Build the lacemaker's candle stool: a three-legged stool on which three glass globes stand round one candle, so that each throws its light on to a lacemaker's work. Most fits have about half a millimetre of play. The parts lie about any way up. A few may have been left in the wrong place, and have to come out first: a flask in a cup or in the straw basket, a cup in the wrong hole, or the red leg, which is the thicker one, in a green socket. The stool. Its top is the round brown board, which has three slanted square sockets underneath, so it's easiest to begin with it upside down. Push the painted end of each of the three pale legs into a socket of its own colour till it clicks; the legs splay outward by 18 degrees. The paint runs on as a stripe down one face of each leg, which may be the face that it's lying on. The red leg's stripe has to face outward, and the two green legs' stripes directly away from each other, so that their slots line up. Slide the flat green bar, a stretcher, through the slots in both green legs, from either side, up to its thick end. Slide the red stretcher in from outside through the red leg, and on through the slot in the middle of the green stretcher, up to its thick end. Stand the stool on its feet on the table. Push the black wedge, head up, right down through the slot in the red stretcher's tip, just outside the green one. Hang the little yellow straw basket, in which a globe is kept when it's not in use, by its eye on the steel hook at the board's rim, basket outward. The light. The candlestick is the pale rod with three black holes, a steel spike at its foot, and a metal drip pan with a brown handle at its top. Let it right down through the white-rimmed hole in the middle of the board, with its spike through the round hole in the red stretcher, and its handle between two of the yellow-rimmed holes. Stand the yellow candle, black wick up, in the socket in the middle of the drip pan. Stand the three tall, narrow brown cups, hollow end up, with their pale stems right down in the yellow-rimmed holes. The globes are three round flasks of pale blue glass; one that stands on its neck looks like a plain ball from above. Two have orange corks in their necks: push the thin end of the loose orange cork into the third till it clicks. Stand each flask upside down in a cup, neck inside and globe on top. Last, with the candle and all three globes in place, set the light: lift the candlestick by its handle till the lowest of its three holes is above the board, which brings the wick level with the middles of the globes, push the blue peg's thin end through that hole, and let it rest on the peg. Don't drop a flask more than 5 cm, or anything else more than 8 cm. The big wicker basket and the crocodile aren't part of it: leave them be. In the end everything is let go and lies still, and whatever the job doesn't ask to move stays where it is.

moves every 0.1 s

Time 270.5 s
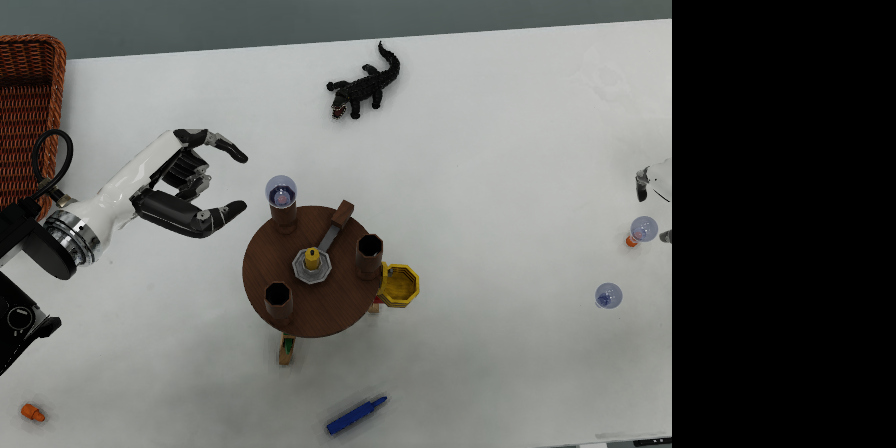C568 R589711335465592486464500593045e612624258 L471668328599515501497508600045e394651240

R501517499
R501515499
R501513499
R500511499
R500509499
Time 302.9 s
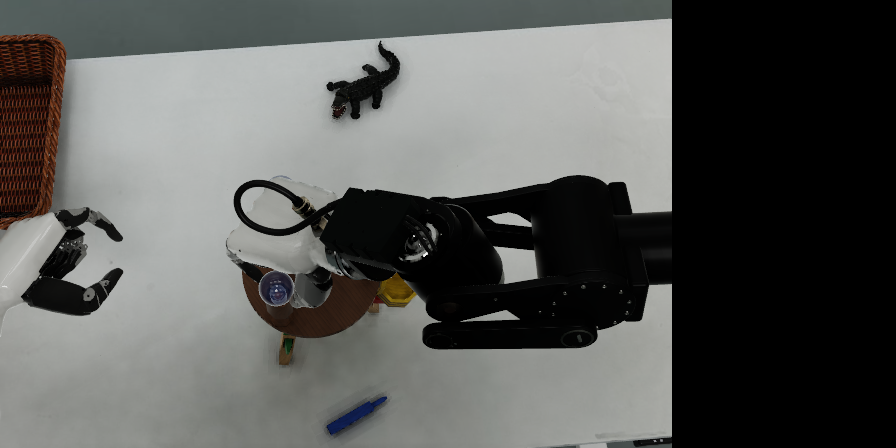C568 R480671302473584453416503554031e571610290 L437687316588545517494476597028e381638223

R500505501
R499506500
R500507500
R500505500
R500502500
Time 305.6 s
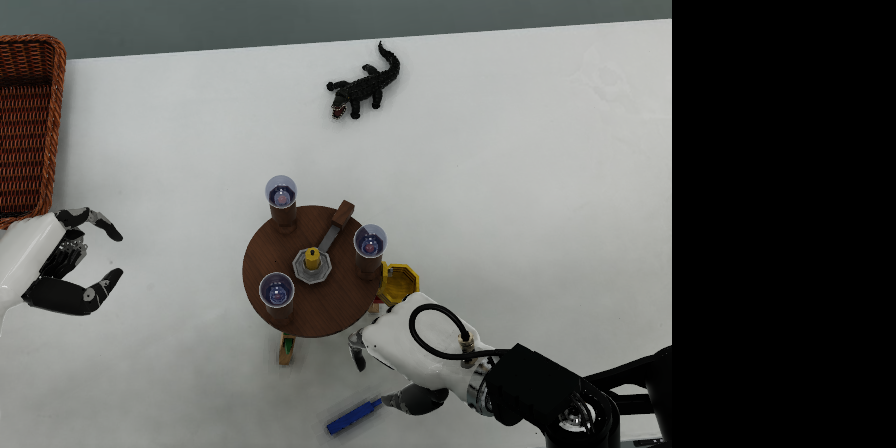C568 R503699285442572461438492578031e596635272 L437687316588545517494475597028e381638223

R500567492494518495500e492612401
R502563493494517494500e481581419
R502556489492514495500e478550444
R497526489494506499500
R497504497
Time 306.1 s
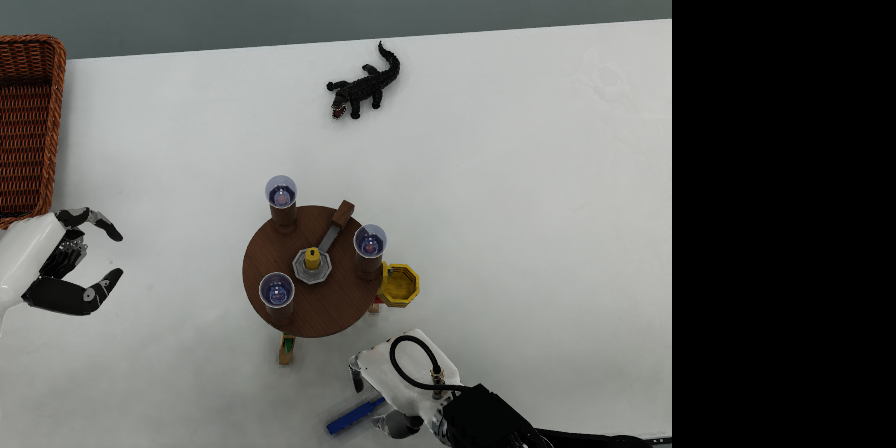C568 R502720283440574468453501588031e591664246 L437687316588545517494475597028e381638223

hold
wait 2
R499506500
R498513499
R498516498e492509485
R498514499e492510482
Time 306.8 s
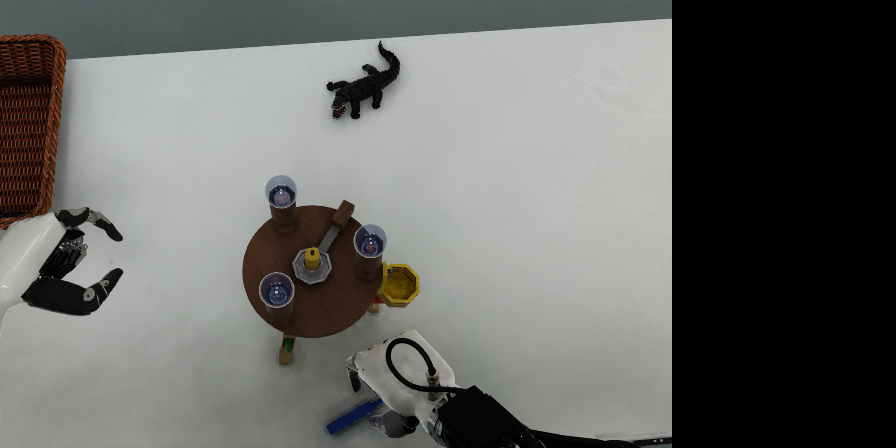C568 R502724283441574468453500588031e589665243 L437687316588545517494475597028e381638223

R498514496
R498510498
R498507499
R498507499e495505491
R499507499e495505489
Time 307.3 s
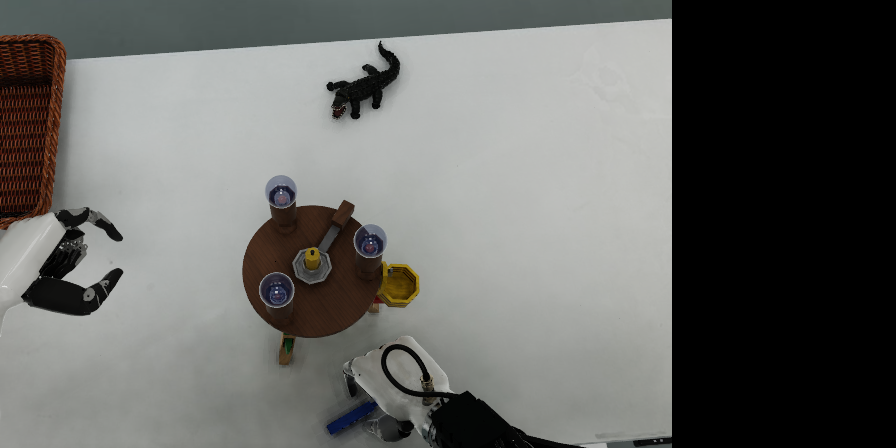C568 R501729283440574468453500588031e586668240 L437687316588545517494475597028e381638223

R499507497
R499505499500500500484
R499503501501500500484
R499502501500500500491
R499501500
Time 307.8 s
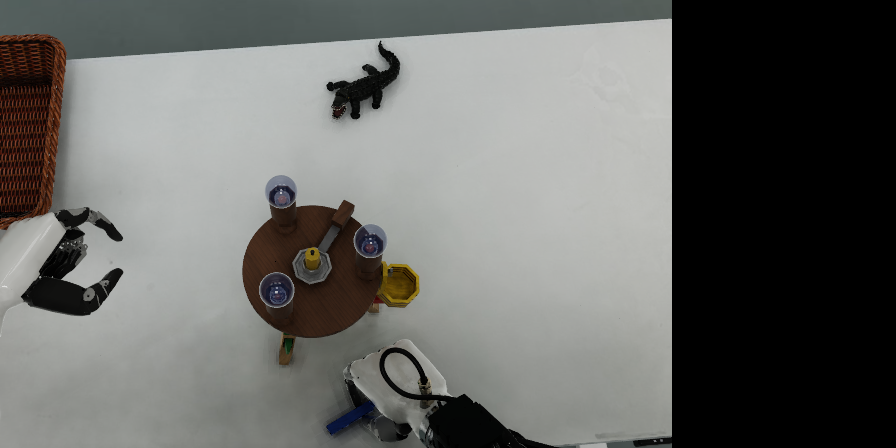C568 R501731283440574468453500589010e585669238 L437687316588545517494475597028e381638223

R499501500500500500493
R499500501501500500494
R500500501500500500494
R500501500500500500494
hold
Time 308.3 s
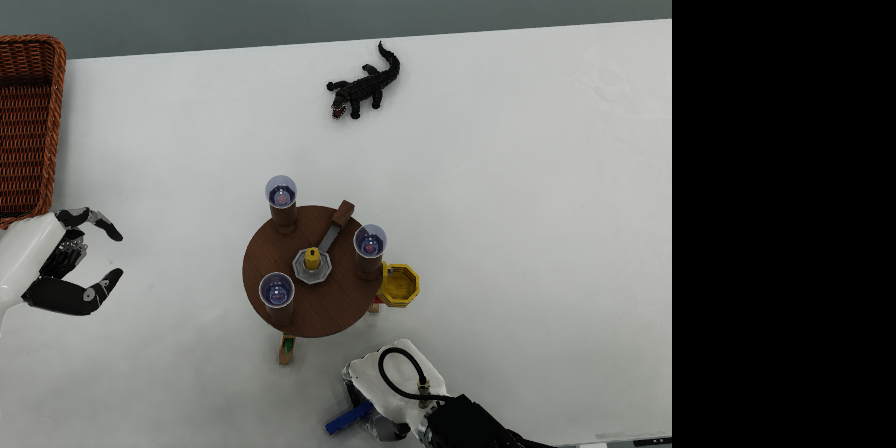C568 R500731283440574469454500589010e585669238 L437687316588545517494475597028e381637223

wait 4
R501493500 L505491500501502503500
R501486500 L511482500501504505500
R507473504498501501494 L521465501503507508500
R514465506496501502494 L526455502505509511500
R526460513494503504494e521488493 L531448502506511513500
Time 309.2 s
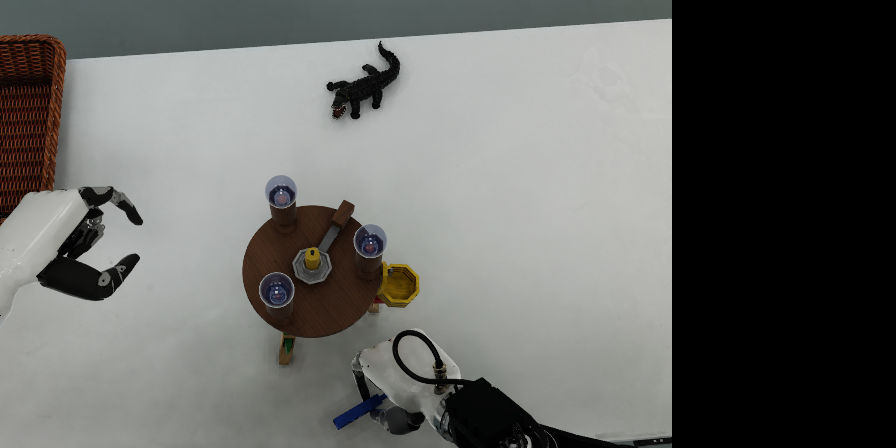C568 R504719284438570465454504589010e590666239 L446673316582556510507473596029e379630226

R535458517491504505494e524485491 L533447502506512515500
R537457518488505507494 L536446503507513515496
R536455520487506507494 L538446504507513515500
R534451524486506507494 L542447503508513515500
R530449526485507507494 L545447503509514516500
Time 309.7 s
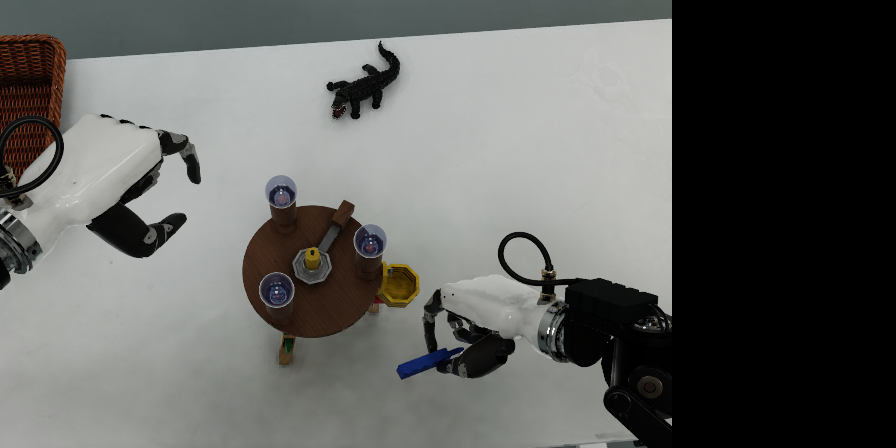C568 R521695293425549455462524589010e601656242 L464650317563577500535472589029e381623241

R522448528483508508494 L547450502508515516500
R515447529482508509494e524447541 L548452503509516516500
R505446532481509509494 L539463503508513512500
R499447535481510508494 L531472501506510509500
R483450533482509509494 L516487500502505505500
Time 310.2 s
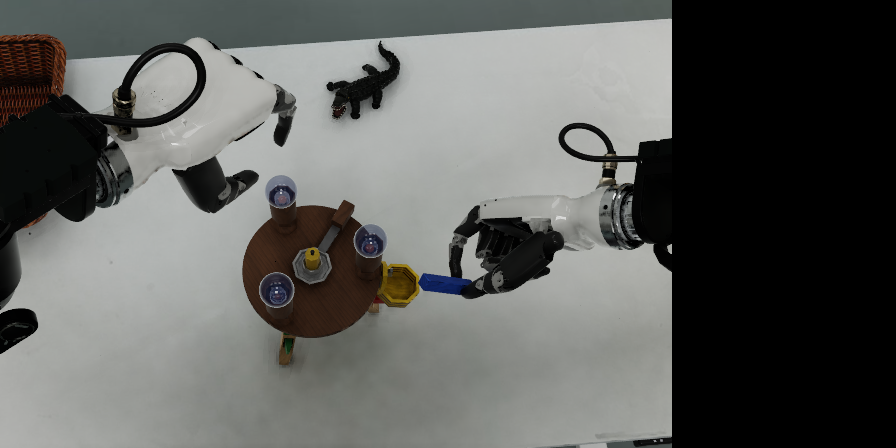C568 R521669304412512455467552579010e607632262 L481633318543590497559474577029e392616262

R471453530482509509494 L507493501e503488504
R459460525483507509494 Le498490499
R452465522484507509494 L499496502
R447472515485505508494
R446478512487504507494
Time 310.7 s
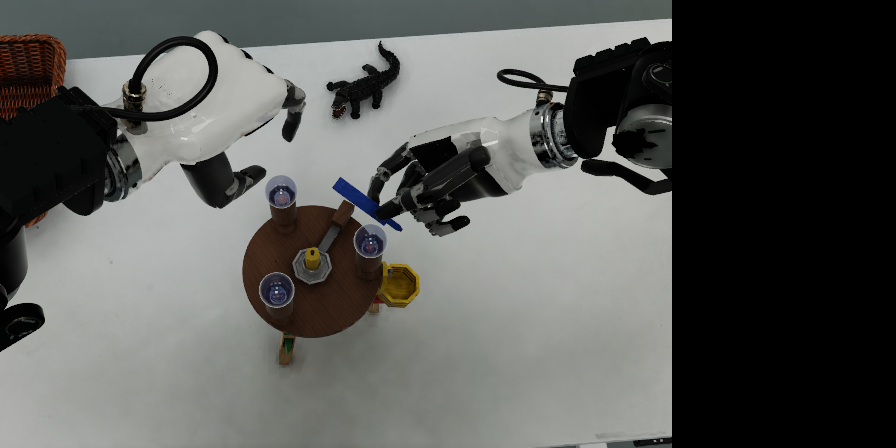C568 R499652316406483470467571562010e595617279 L482633318543590497559474576028e393613262

R456485507491503505494
R468491503494501504494
R484496501497500502494
R494500499e496493503
Re499493501
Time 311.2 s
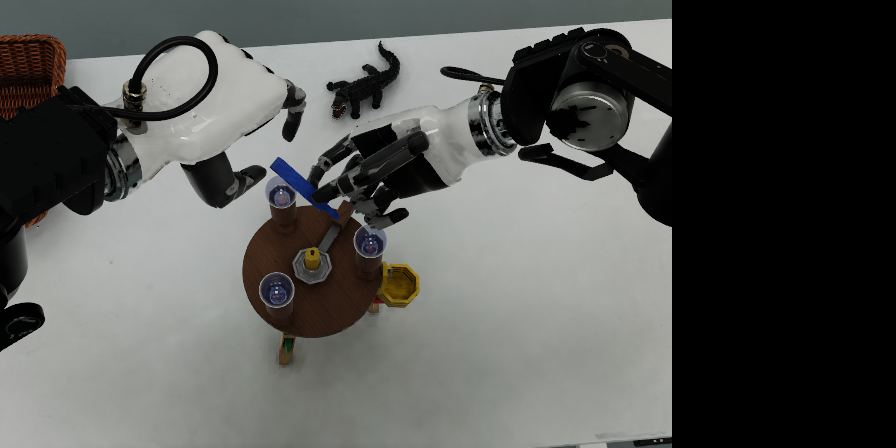C568 R488650317407477473465574557010e586615284 L482633318543590497559474576028e393613262

R500498500
R500498500
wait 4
L501504500
L501508501501500500500
L501511501
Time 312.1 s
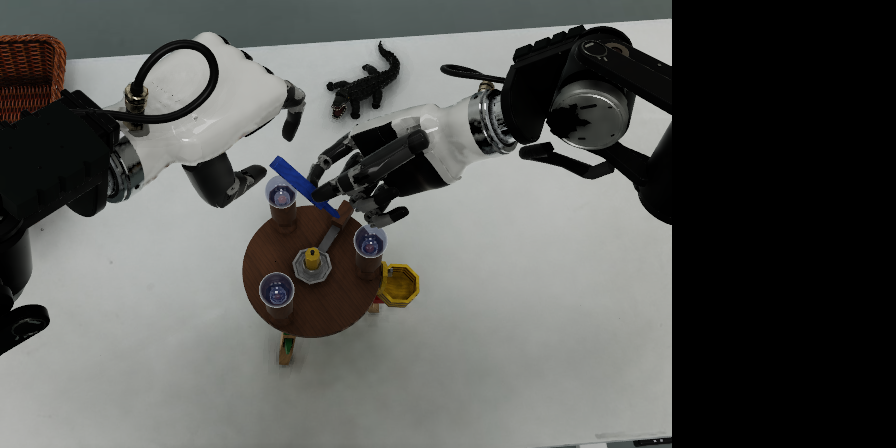C568 R488649317407477473465574557010e586614285 L482634319543590498559474576028e393614262

L501508499
L502507500
L502507500
L502508500501501500500
L502507500
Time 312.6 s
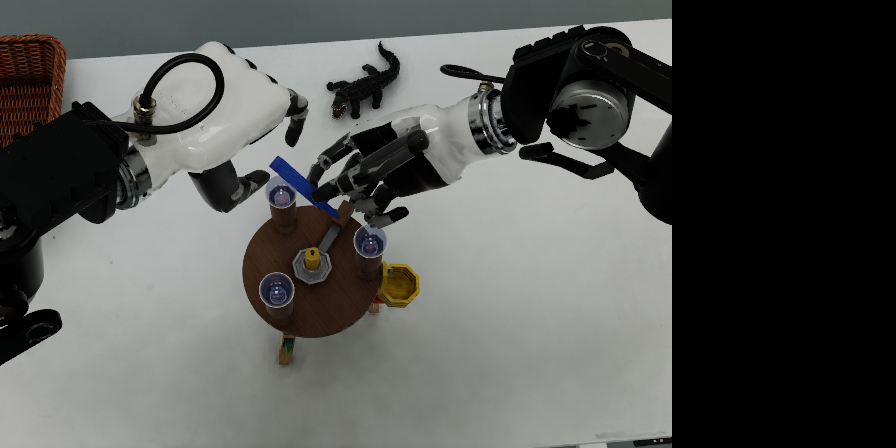C568 R488649317407477473465574557010e586614285 L482638319543590499559473576028e393615262

L502507500
L502506500
L501505500e499498500
L501504500e499497499
L500502501
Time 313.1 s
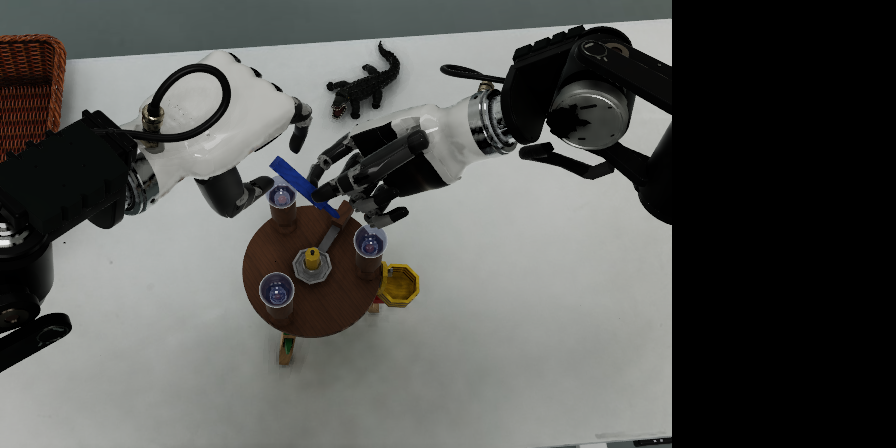C568 R488649317407477473465574557010e586614285 L483640319543590498560473575028e393616262

L501503501
L500504501
L501504501
L501505501
L501505501
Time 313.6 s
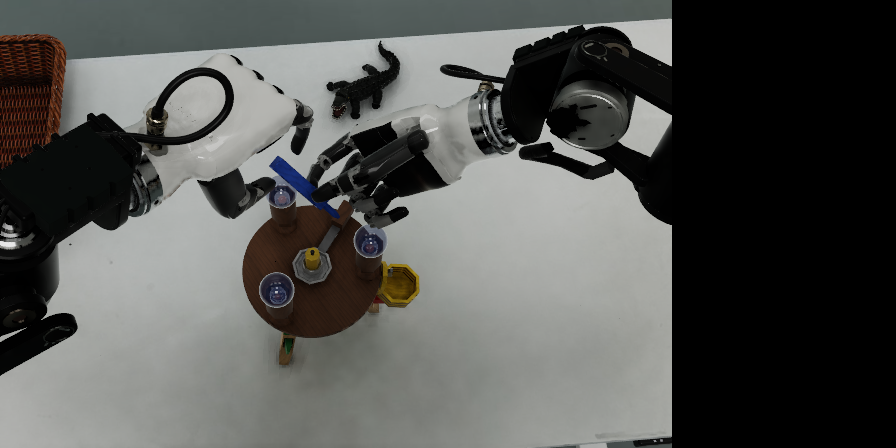C568 R488649317407477473465574557010e586614285 L483642320543590498560473575028e393616262

L501504501
L501503501500500500484
L502503501500500500484
L502502501500500500491
L501502501
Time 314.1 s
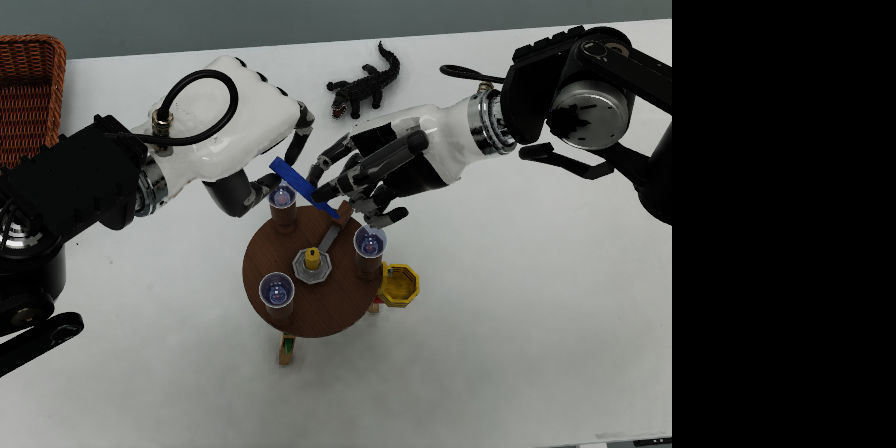C568 R488649317407477473465574557010e586614285 L484643320543590498560473575010e393617263

L500501500500500500493
L500501500500500500494
L500501500500500501494
hold
hold
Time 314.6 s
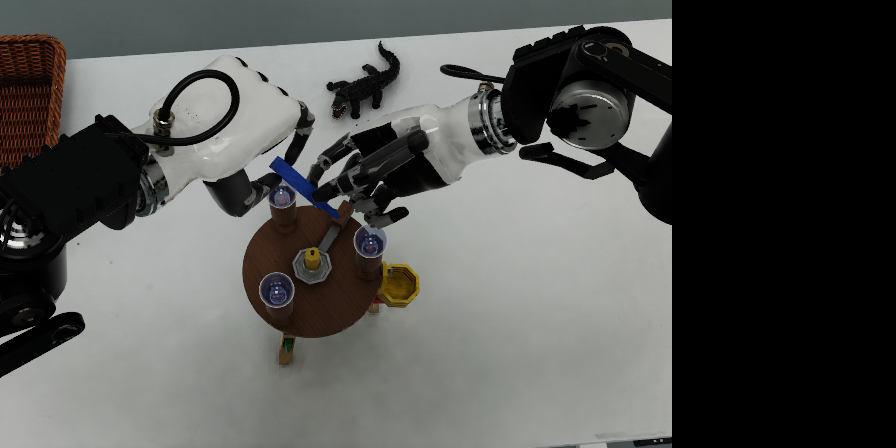C568 R488649317407477473465574557010e586614285 L484643320543590498560473575010e394617263

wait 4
R501500500500500500514
R501499500500500500513
R501499500500500500520
R502499500500500500516e499485500
R503499500500500500508e499481500
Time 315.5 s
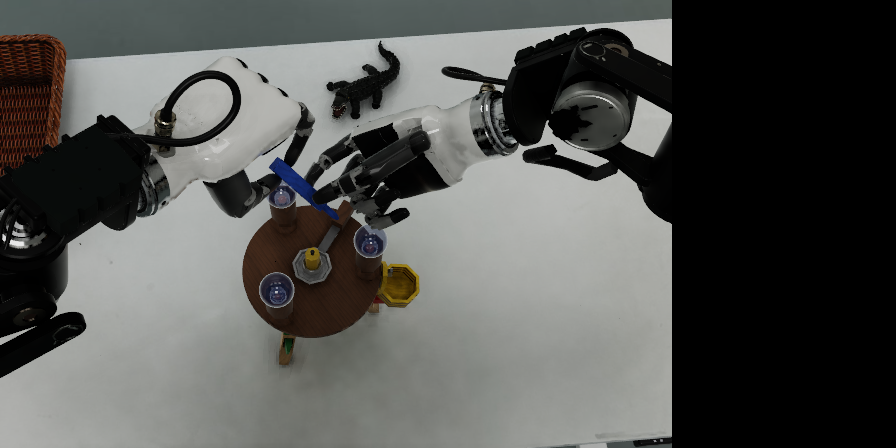C568 R489649317407476474465574557026e586612285 L484644320542591498560474575010e393617262

R504497502
R509497507 L498501500500499499494
R516498512 L496503500499499498494
R518502516506497498500e495487501 L482513499494497493494
R517507517512493496500e490485504 L470523499490494489494
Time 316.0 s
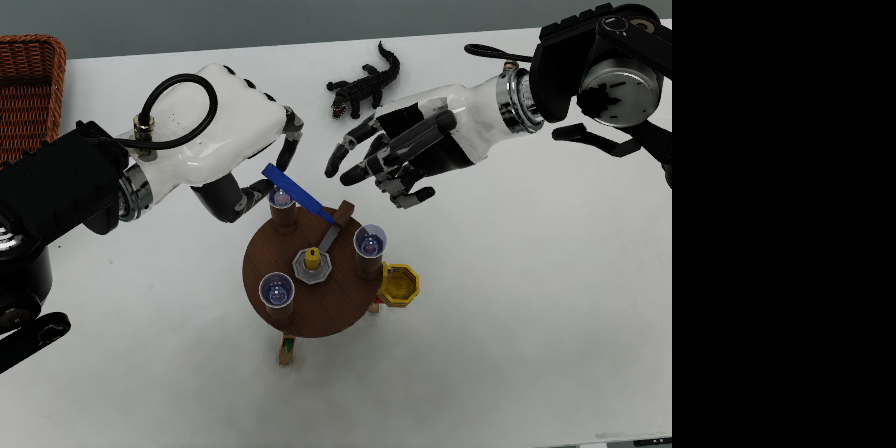C568 R495649322407479468464571560026e585607285 L480646320549587495556473578010e390619258

R509512513520487494500 L457541500484488485494
R502518508525483493500 L453550498481484481494
R498521504526481492500 L458560497479480481494
R497521504527481492500 L467564496478479481494
R496521503527481493500 L484566492479478482494
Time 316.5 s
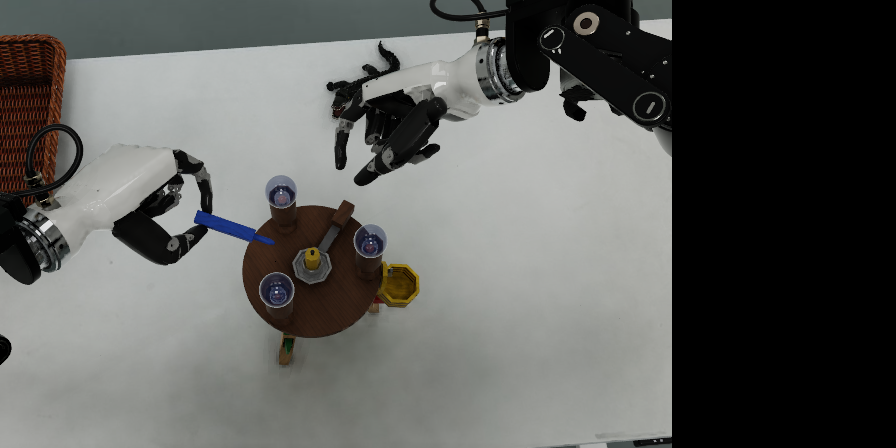C568 R497660327423516439450543575026e578607288 L462672320578562491521488597009e383630242

R496521503526482493500 L496566490481477484494
R497521503526482492500 L507551488485483487494
R498522502527481492500 L509538490489487492494
R497522502527480492500 L507518495495493496494
R497522502526481492500 L504506497498499498494
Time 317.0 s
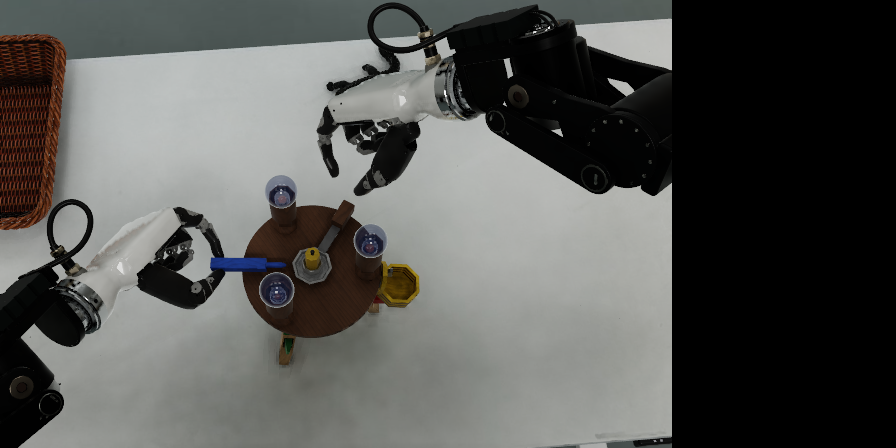C568 R497671330451560437429514569026e575606289 L464691316588548501497505600009e386642238

R497521502526481493500
R499521501525482493500
R499517500519486494500
R499512500513490495500
R499506500507495497500
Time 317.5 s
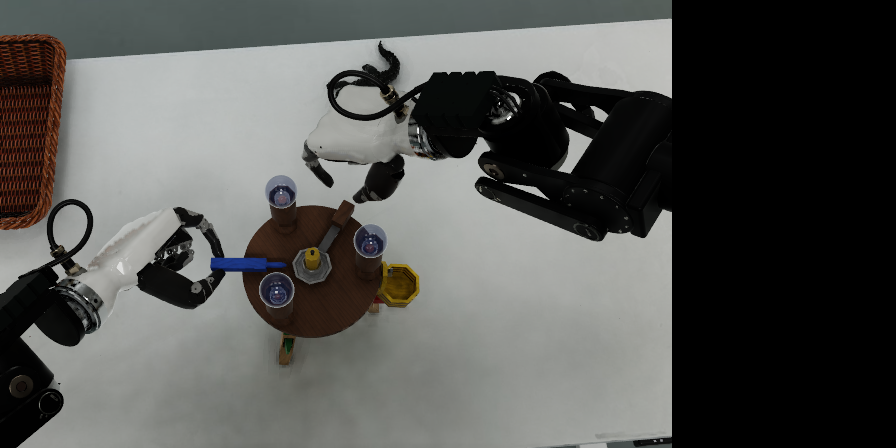C568 R496679331473584453414501551026e573606289 L464691316588547500497505600009e387642238

R499502499
hold
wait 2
R501508500499501502500
R502515499498502503500
R503520498497502502500
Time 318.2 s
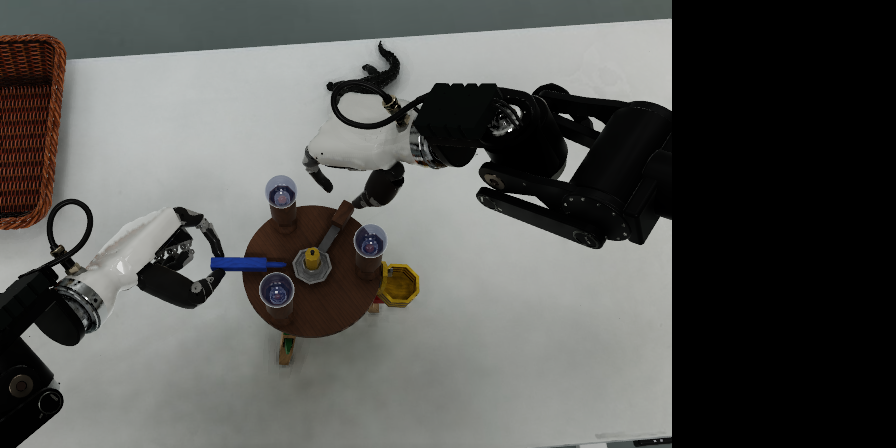C568 R496683331470583453415499552026e574608289 L464691316588547500497505600009e387642238

R502518499
R501515498
R500511498499500501500
R500509499
R501509499
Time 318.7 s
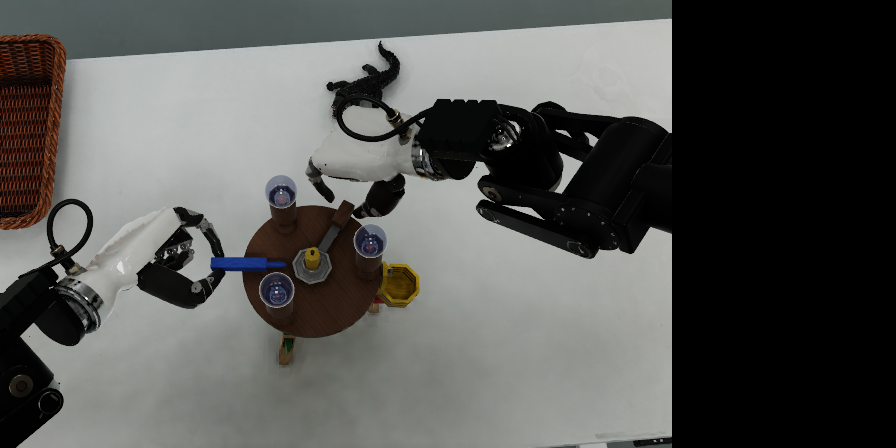C568 R496689331469582452415498552026e573612290 L464691316588547500497505600009e387642238

R500508499
R500508499
R500506499500500500485
R499504499500500500485
R499503500500500500489
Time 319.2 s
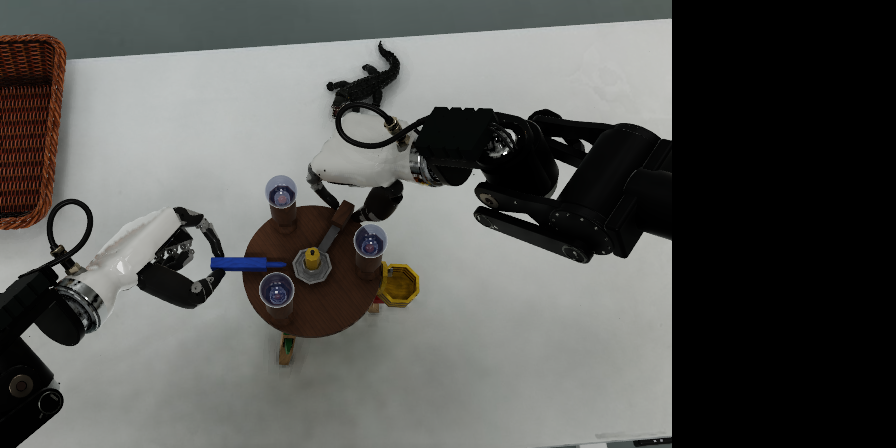C568 R496691331469582452415498552015e572614290 L464691316588547500497505600009e387642238

R499503500499500500495
R500502500499500500491
R500501499500500500492
R501501499500500500492
hold
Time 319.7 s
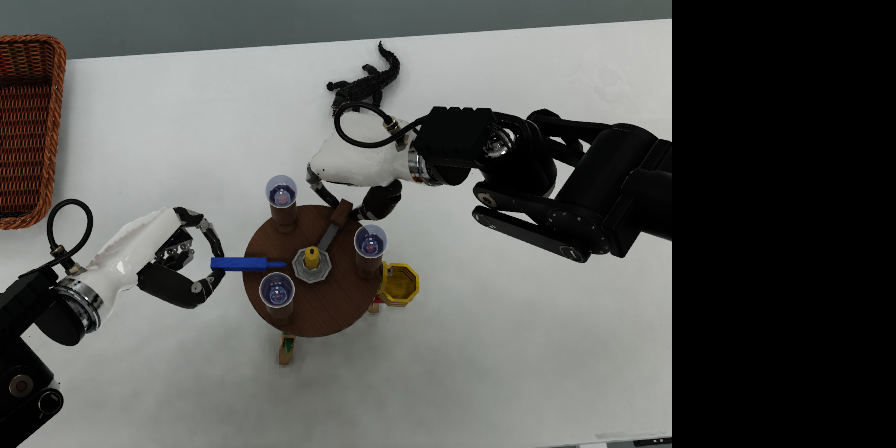C568 R496692331469582452415498552012e572614290 L464691316588547500497505600009e387642238

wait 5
R500499499
R500496499
R500492500
R500488501
R499485502
R499483502
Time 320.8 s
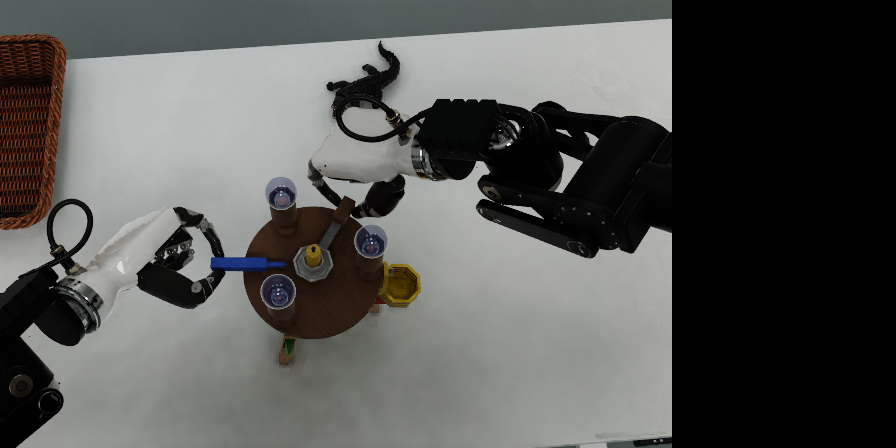C568 R496688330469582451415499552012e573611289 L464691316588547500497505600009e387642238

R499483502
R499483502
R499485502
R499486502
R498491502
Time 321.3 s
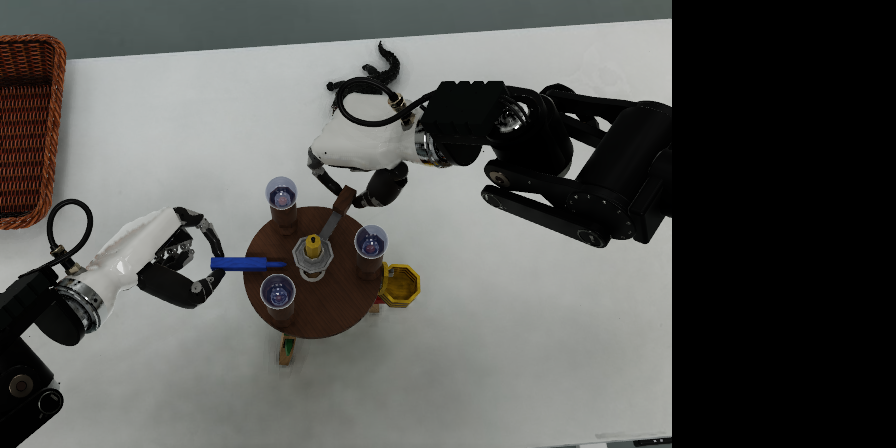C568 R496682330469582452415499552012e574608289 L464691316588547500497505600009e387642238

R498495502
R499498501
R499498501
R498498501
R498498501
R499498501
R499498501
R498498501
R498498501
R499498501
R498498501
R498498501
R499498502 L503500499498499501494
R499498502 L505500498496499501494
R498498501 L508499498497500500494
